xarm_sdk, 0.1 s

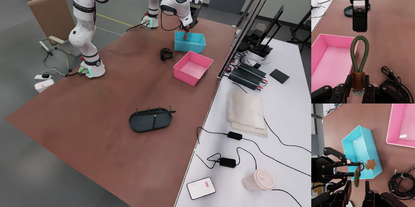R 557 -10 354, -2 71 -71, 2 -71 -71, 28. L 560 73 291, 2 -71 -71, -100 -3 0, 23. Camera 851 -1176 851, -23 56 -80, 89 45 6
right.set_servo_cartesian([556.7, -10.4, 354.0, -134.9, 0.0, 1.5])
right.set_gripper_position(272)
left.set_servo_cartesian([560.2, 73.3, 291.3, -179.8, -45.0, -88.7])
left.set_gripper_position(222)

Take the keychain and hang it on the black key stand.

right.set_servo_cartesian([557.7, 2.3, 346.1, -135.0, 0.1, 1.2])
left.set_servo_cartesian([559.6, 74.9, 291.2, -179.8, -44.9, -88.6])
left.set_gripper_position(3)
